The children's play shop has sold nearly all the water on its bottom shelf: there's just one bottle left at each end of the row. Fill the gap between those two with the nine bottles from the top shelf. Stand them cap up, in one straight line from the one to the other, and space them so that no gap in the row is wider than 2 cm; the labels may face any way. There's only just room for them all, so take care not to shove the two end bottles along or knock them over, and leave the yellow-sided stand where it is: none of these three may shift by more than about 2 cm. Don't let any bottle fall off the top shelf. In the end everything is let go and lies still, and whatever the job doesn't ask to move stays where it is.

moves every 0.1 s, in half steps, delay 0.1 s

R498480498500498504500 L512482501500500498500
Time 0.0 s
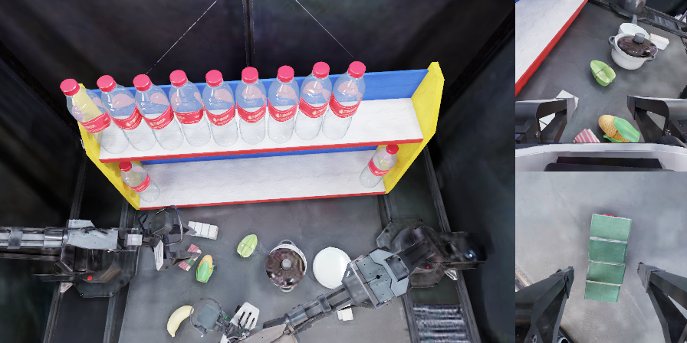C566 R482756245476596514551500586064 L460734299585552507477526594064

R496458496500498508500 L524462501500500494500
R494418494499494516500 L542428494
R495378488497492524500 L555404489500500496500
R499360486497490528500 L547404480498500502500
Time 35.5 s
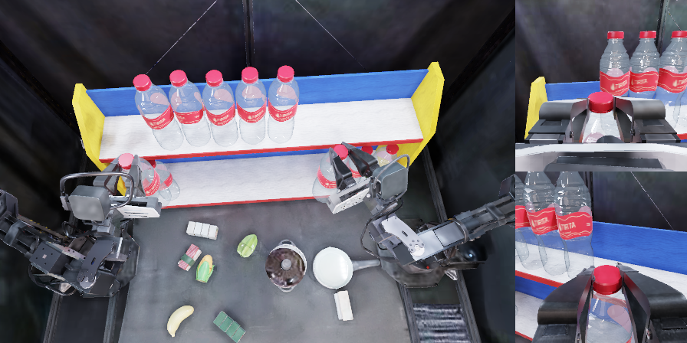C566 R542646329460504592592500540019 L441642321506500600400500506022

R514562501506526504490 L526568505502492496490
R512536499506518504490 L516544505502494496490
R512538499508518502490 L514544505502494496490
R512550499506520504490 L518552505504494496490
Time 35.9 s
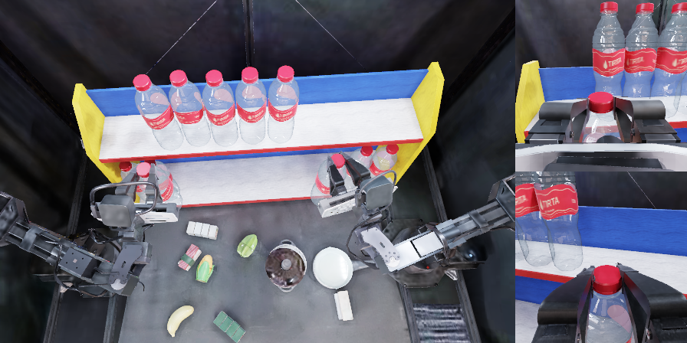C566 R543656329472503596596501528019 L445653322503500600400500503022

R512554499506522502490 L520554505504492496490
R514560499506520502490 L520556505504494496490
R516564501506522502490 L520556505502494496490
R516556503506518502490 L516548505502494496490
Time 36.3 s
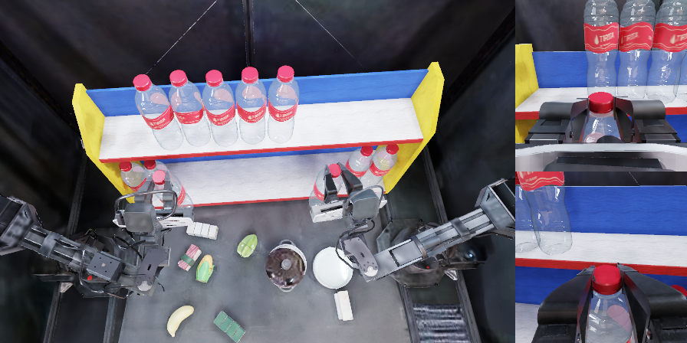C566 R544668329483502599599501517019 L450664322499500600400500499022

R519556511506516502490 L514542505502494496490
R523560519506514502490 L514542505504494496490
R523564521506512502490 L514542505504496494490
R528552537506508500490 L513550515504496494490
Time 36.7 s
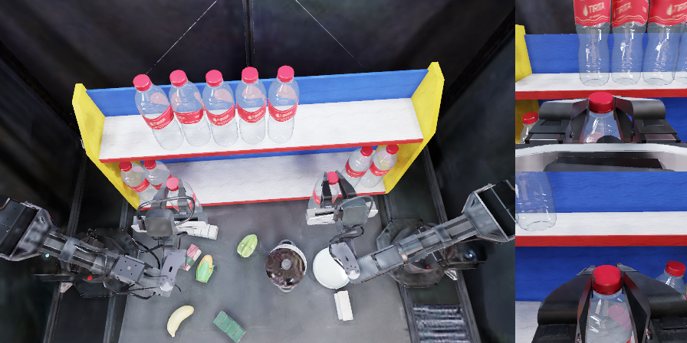C566 R546681330492502600600501508019 L455674323496500600400500496022

R531538554506504502490 L513558523504498496490
R528520549506502502490 L505542522
R528500549508502504490 L490530538
R526488549508500504490 L477524555504498496490
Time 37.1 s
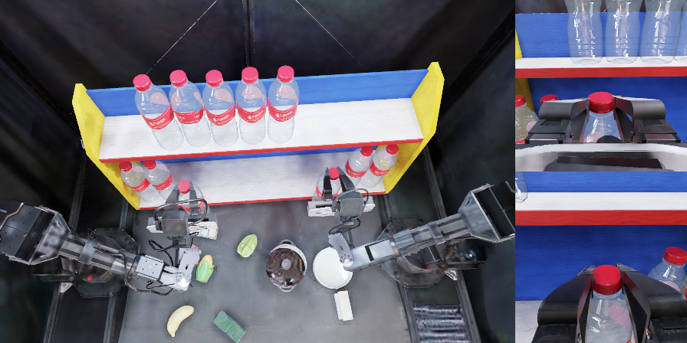C566 R549690338496503600600499505019 L458685326496500600400500496022

R520484535508498506490 L478510545504498494490
R522482535508500506490 L472494547504498494490
R520482533508498504490 L470484545506502494490
R517482527508498504490 L472480537506500492490
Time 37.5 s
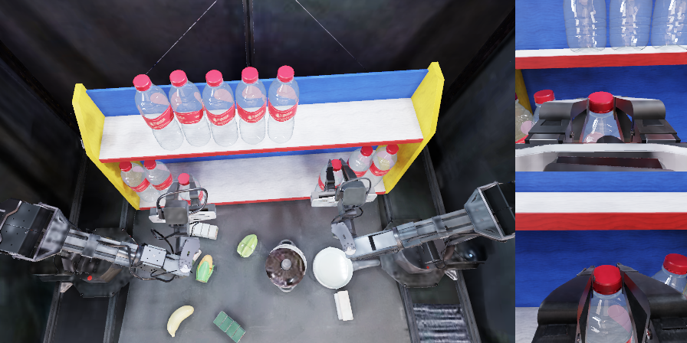C566 R552691344495503600600499505019 L455690334495501600400498495022

R519480529508500504490 L470478535506500492490
R517480527508500504490 L472480531506502492490
R515480521508498504490 L475480527506502492490
R517482521508500504490 L477480525506500492490
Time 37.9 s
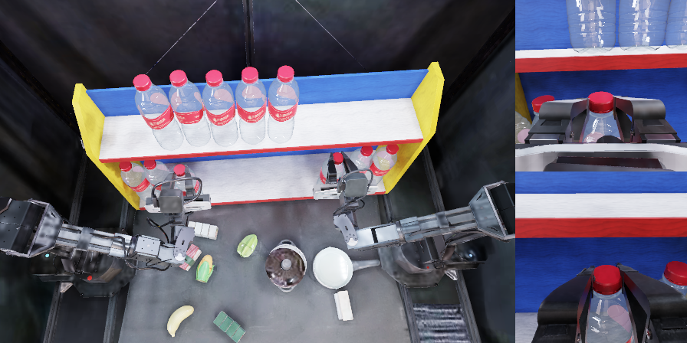C566 R553691349495503600600499505019 L452690340495500600400498495022

R515482517508500504490 L479480521506500492490
R515482517508500504490 L481478519506500492490
R513480513508500504490 L483478515506500492490
R512484511508498504490 L483482513506500492490
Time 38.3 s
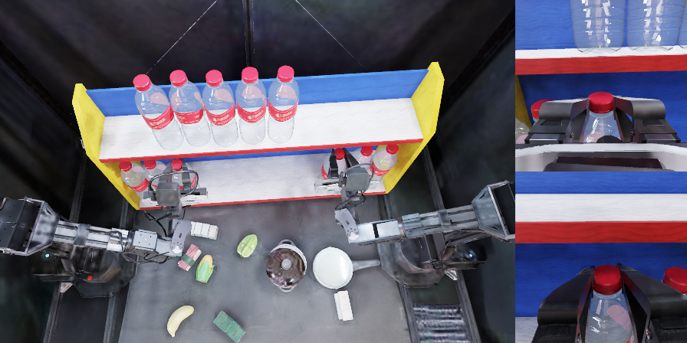C566 R554691352495503600600499505019 L450691343495500600400498495022

R512484511508498504490 L483484511506500494490
R513486513508500504490 L483484513506500494490
R513486513508500504490 L483484513506500492490
R512486509508500504490 L486482509506500492490
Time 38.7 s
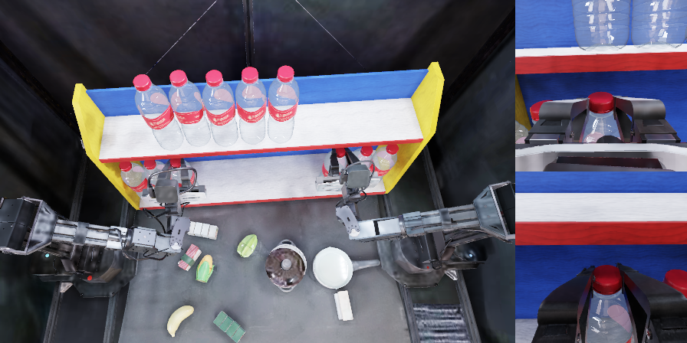C566 R555692354495503600600499505019 L449691346495500600400498495022

R508482502508498504490 L490480504506500492490
R508482500508498504490 L490478502506500494490
R508480500508500504490 L490478500506502494490
R508480500508500504490 L492478500506502494490
